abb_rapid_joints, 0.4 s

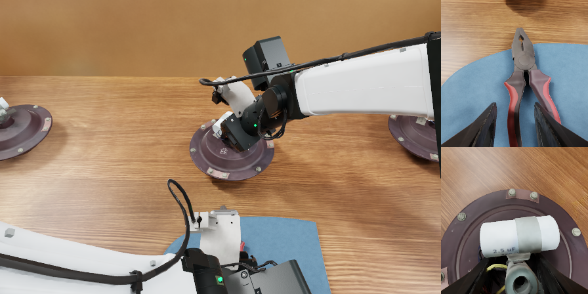R joints 25 115 77 -17 -13 -20, 440 -7 87, 42 43 -79, 74 -67 3, 39. L joints -72 96 41 -21 -41 -70, 190 11 49, 67 2 -74, 4 -100 1, 36. Camera 1 -1 531, 67 3 -74, 3 -100 -1
T_ROB_R: MoveAbsJ [24.6,115.0,77.2,-16.7,-12.6,-19.6], vmax, fine, tool0;
T_ROB_R: g_MoveTo 38.6;
T_ROB_L: MoveAbsJ [-72.4,95.8,40.9,-21.5,-40.5,-69.8], vmax, fine, tool0;
T_ROB_L: g_MoveTo 36.4;

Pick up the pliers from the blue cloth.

T_ROB_R: g_MoveTo 27.6;
T_ROB_L: MoveAbsJ [-72.2,101.2,39.2,-16.2,-40.1,-69.6], vmax, fine, tool0;
T_ROB_L: g_MoveTo 36.3;
